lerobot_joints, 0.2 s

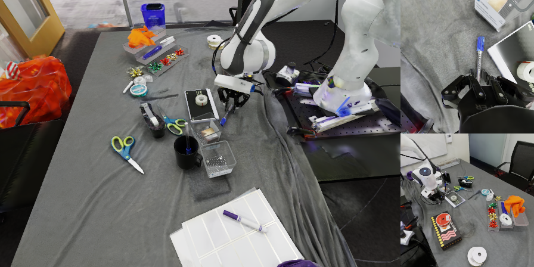R joints 23 25 -22 -145 76 160 48, 413 -35 14, 9 19 -98, 86 -51 -2, 32. Camera 607 599 679, -6 -61 -79, -100 10 0
{"j1.pos": 22.6, "j2.pos": 25.3, "j3.pos": -22.3, "j4.pos": -144.8, "j5.pos": 76.3, "j6.pos": 159.7, "j7.pos": 47.9, "grip.pos": 36}

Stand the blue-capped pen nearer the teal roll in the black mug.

{"j1.pos": 22.4, "j2.pos": 25.9, "j3.pos": -22.1, "j4.pos": -144.5, "j5.pos": 77.2, "j6.pos": 160.6, "j7.pos": 47.1, "grip.pos": 36}
